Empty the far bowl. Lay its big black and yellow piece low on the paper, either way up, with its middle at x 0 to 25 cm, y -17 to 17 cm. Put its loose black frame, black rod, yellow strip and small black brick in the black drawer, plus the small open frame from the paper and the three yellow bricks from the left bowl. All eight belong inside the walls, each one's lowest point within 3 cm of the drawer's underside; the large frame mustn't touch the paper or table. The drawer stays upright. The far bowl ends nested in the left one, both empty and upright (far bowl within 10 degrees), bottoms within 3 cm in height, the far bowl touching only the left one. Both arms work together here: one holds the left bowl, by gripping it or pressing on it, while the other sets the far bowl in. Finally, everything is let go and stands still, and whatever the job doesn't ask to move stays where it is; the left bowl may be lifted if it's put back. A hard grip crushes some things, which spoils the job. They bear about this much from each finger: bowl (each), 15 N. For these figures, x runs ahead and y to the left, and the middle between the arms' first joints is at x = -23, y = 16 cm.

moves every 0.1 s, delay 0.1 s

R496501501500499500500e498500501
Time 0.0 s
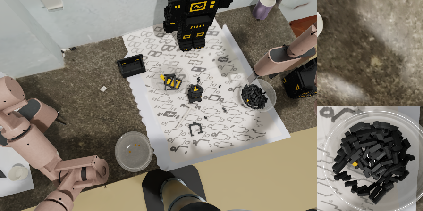C573 R600677332497600502597502523081e630644292 L403681279502600500556499583081e434647243

R484502504500495502500e490499502
R470504509499490504500e480498503
R455506513499486506500e470496505
R442508514499482506500e462494505
R433509513499478506500e456490506
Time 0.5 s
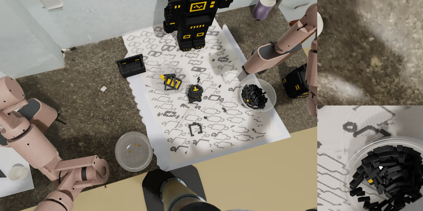C573 R588680337493600500592507538081e622643293 L403681279502600500556499583081e434647243

R425509511500475505500e451487505
R420510507501472504500e447483503
R417510502502470503500e445480500
R418509497503469501500e445477497
R422507493505468499500e447475495
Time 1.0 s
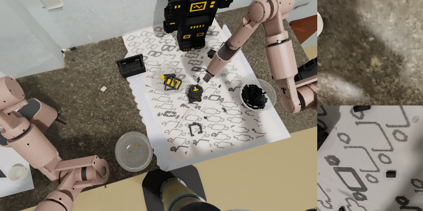C573 R551687342489599496563510577081e598635295 L403681279502600500556499583081e434647243

R428506489506468498500e450474492
R435506486506469497500e454475489
R444504485506471497500e459475488
R453502485506474496500e465478488
R463501487505479496500e471481489
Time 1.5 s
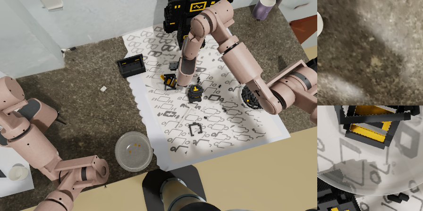C573 R521692338496600502513499599081e576623291 L403681279502600500556499583081e434647243

R472500490504484498500e479486490
R482499493502490499500e488493494
R491499495501496500500e494496497
R495498497
R496498498
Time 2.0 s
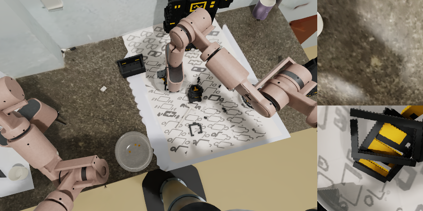C573 R512692335499600506493494600081e568618288 L403681279502600500556499583081e434647243

R496498497
R496498497
R496498497
R497499498
hold
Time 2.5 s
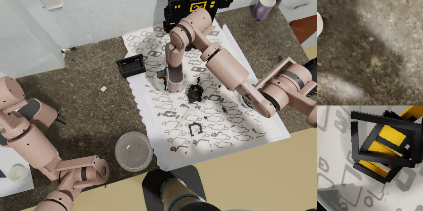C573 R512692335499600507493493600081e569618288 L403681279502600500556499583081e434647243

hold
R500500500500500500460
R500500500500500500460
R499500500500500500460
R500500500500500500469
R500500500500500500483
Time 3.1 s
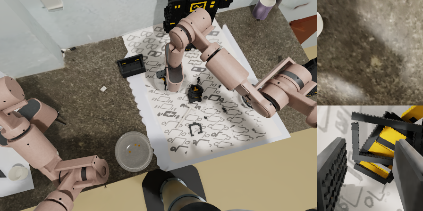C573 R512692335499600507492493599027e568618288 L403681279502600500556499583081e434647243

R500500500500500500494
hold
hold
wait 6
R501509497499500499500e498500499
R502526492497500498500e496502496
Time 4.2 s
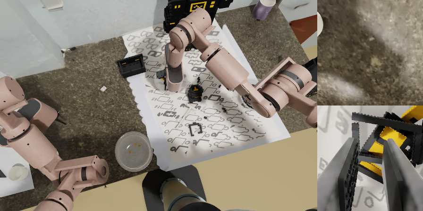C573 R512693335499600506492494600016e568618288 L403681279502600500556499583081e434647243

R502531489496500498500e496503495
R501517493e498502497
R500504498
hold
hold
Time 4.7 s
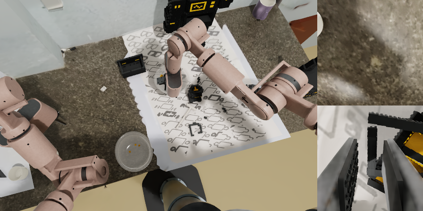C573 R513701331501600502493498600016e567619286 L403681279502600500556499583081e434647243

hold
R500501501500499500500
R499503501500498501500
R499503501
R500502500
R500503500
R500505500
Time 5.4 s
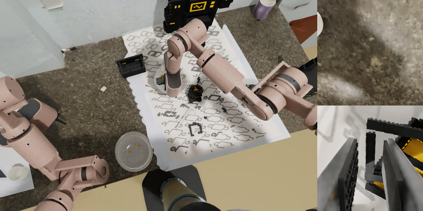C573 R512702332500600503491497600016e567619286 L403681279502600500556499583081e434647243

R500505501
R500505500
R500502500
Re503497503
R500500500500500500484e503497503
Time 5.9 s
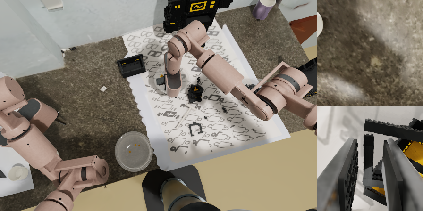C573 R512704332500600502491498600016e567619286 L403681279502600500556499583081e434647243

R501500501501500500484
hold
hold
hold
R500497500
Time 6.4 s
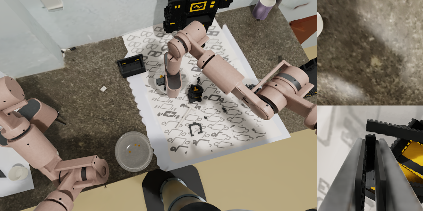C573 R512704332500600503491497600005e568619287 L403681279502600500556499583081e434647243

R500494500
R500491500
R499488500e501494504
R500487500e502493505
R501487501
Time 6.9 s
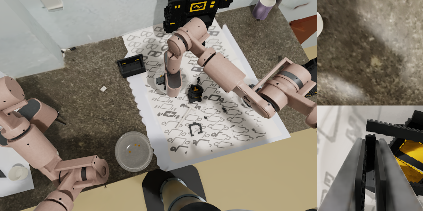C573 R512700331500600503491497600005e568618288 L403681279502600500556499583081e434647243

R501488501
R500488500
R500488500
R500487500
R500487500
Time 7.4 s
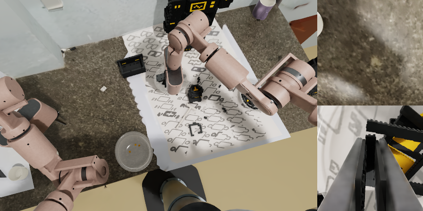C573 R512694332500600503491497600005e569616289 L403681279502600500556499583081e434647243

R500487500
R500488500
R500488500
R500487500e502490505
R500487500e502489506
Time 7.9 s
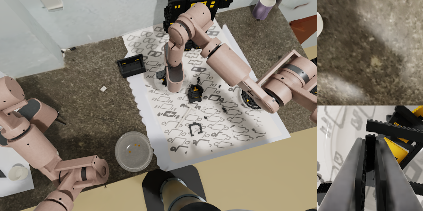C573 R512688332500600503491497600005e569615290 L403681279502600500556499583081e434647243

R501492501
R500497500
hold
hold
R498501501500501500496e499499500
R493504503501504502496e499502499
